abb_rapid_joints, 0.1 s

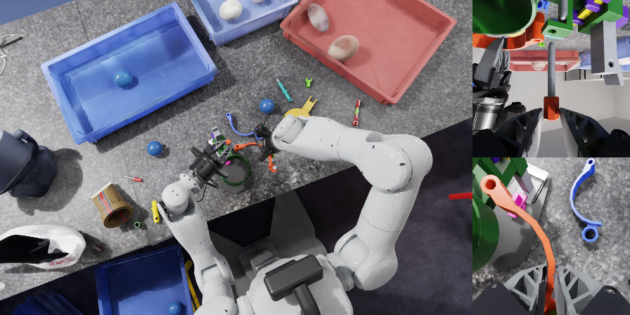R joints 51 -70 -76 -109 141 23 5, 431 -149 161, 22 21 -95, 52 -85 -7, 7. L joints 72 -91 -90 -110 -160 -42 75, 473 -19 269, 45 -86 -25, 89 46 1, 16. Camera 191 77 1257, 22 -10 -97, -41 -91 0
T_ROB_R: MoveAbsJ [51.1,-70.3,-76.1,-108.9,140.7,23.3,4.9], vmax, fine, tool0;
T_ROB_R: g_MoveTo 7.5;
T_ROB_L: MoveAbsJ [72.4,-90.5,-89.5,-110.0,-160.4,-42.3,74.8], vmax, fine, tool0;
T_ROB_L: g_MoveTo 15.6;

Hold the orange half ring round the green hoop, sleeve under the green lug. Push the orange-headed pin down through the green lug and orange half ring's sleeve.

T_ROB_R: MoveAbsJ [51.0,-70.1,-76.1,-109.0,140.7,23.1,4.9], vmax, fine, tool0;
T_ROB_R: g_MoveTo 0.0;
T_ROB_L: g_MoveTo 0.0;
